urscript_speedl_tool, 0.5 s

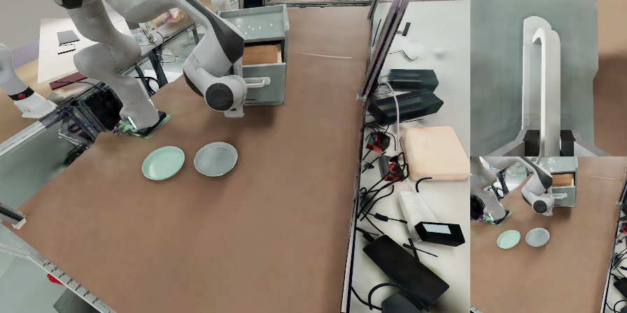R -30 389 689, 15 42 90, -6 91 -41, 15. Camera 645, -9 75 66, 99 12 0

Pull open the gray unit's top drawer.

speedl(in_tool([0.000, 0.001, -0.002, 0.00, 0.01, 0.00]), a=5)
rq_move(255)
